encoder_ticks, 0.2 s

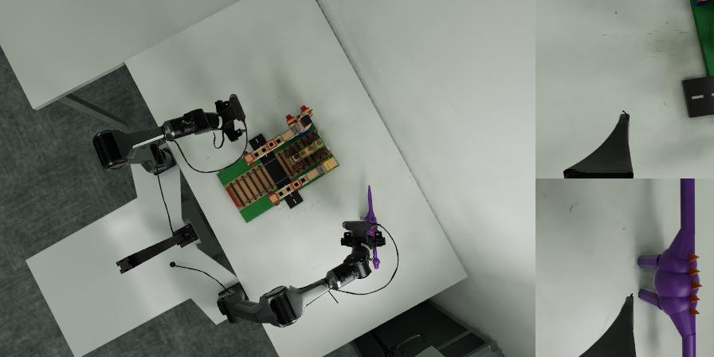R joints -4 123 -104 13 50 -79, 535 -290 119, 46 15 -87, 84 -38 38, 73. L joints -5 76 -48 0 35 0, 326 269 136, 50 -4 -86, -9 -100 -1, 77. Camera 294 -5 1331, 2 4 -100, 88 -47 0
2007,3445,862,2200,2619,1148,73,1994,2915,1501,2049,2447,2049,77

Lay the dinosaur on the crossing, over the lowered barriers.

1996,3465,844,2219,2602,1121,73,1994,2915,1501,2049,2447,2049,78
